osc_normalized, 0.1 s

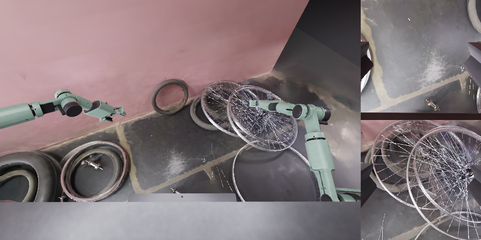R 727 -430 546, 73 0 -69, 1 -100 2, 75. L 665 354 491, 33 -30 -90, 18 -91 37, 75. Base. Camera 108 1 1277, 56 1 -83, 0 -100 -1

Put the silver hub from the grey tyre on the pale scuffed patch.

[0.000, 0.000, 0.000, 0.000, 0.000, 0.000, -1.00, -0.075, 0.218, -0.041, 0.035, 0.119, 0.156, -1.00, 0.000, 0.000, 0.000]
